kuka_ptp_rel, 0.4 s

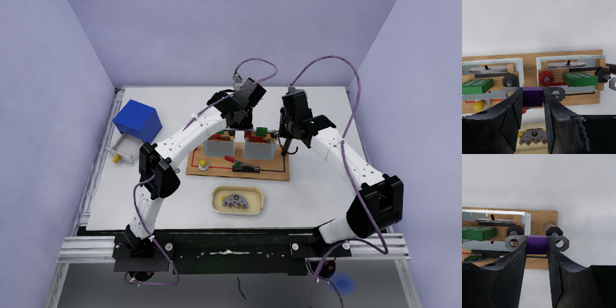R joints 21 85 73 -36 16 19, 368 -196 195, 70 -2 -71, -4 -100 -2, 24. L joints -46 123 127 -60 -22 -35, 387 -36 213, 63 -13 -76, -11 -99 7, 24. Camera -167 9 942, 50 -1 -86, 0 -100 0

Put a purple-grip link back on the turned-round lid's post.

R: PTP_REL {A1 0.09, A2 0.09, A3 -0.12, A4 0.29, A5 0.17, A6 -0.12}
R: GRIP(13.1)
L: PTP_REL {A1 -0.02, A2 -0.91, A3 -3.25, A4 2.56, A5 0.10, A6 0.25}
L: GRIP(12.8)
